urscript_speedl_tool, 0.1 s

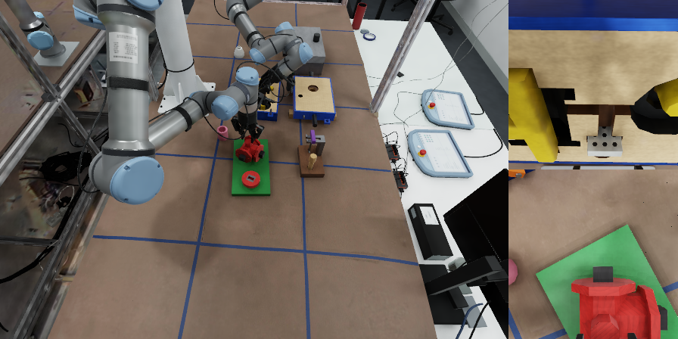R -18 857 769, 1 100 0, 89 -1 -45, 42. L 21 887 1129, -69 72 8, -12 0 -99, 50. Camera 986, 1 82 58, 100 -1 0

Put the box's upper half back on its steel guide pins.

speedl(in_tool([0.000, 0.000, 0.000, 0.00, 0.00, 0.00]), a=5) # right
rq_move(132) # right
speedl(in_tool([-0.041, 0.003, -0.044, 0.00, 0.00, 0.00]), a=5) # left
rq_move(111) # left
